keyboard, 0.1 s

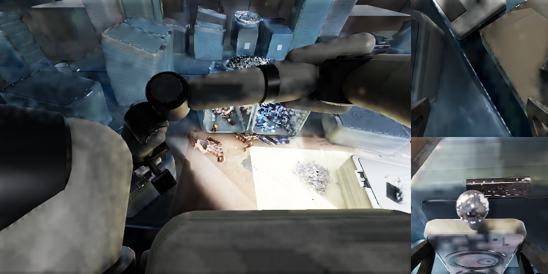R -171 351 243, -25 91 33, -73 5 -68, 72. L -420 230 125, 31 93 -21, -57 0 -82, 89. Base. Camera 531, -1 73 68, 100 1 0

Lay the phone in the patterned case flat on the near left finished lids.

R> a13 f1 q1 x41
